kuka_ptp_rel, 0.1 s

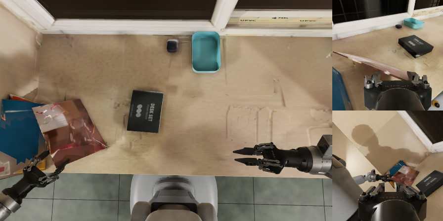R joints -99 11 22 104 79 -4 -75, 241 -183 270, 4 100 0, 74 -2 -67, 25. L joints 142 -56 -78 -107 -37 -4 53, 220 419 129, 67 -49 -56, -56 -83 5, 70. Camera 293 4 905, 12 4 -99, 2 -100 -4

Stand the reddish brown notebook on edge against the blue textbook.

R: GRIP(25.6)
L: PTP_REL {A1 -0.06, A2 3.37, A3 -0.20, A4 -1.56, A5 0.65, A6 2.84, A7 -0.37}
L: GRIP(79.2)
